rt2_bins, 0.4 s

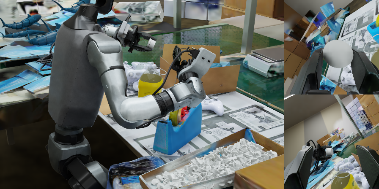R 253 -135 282, 36 85 39, 84 -12 -53, 59. L 258 96 248, 57 -81 -11, -59 -32 -74, 34. Camera -353 -1110 642, 40 83 -40, 90 -43 0

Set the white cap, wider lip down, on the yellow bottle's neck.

0 129 141 131 143 127 142 71 127 117 140 122 108 121 255
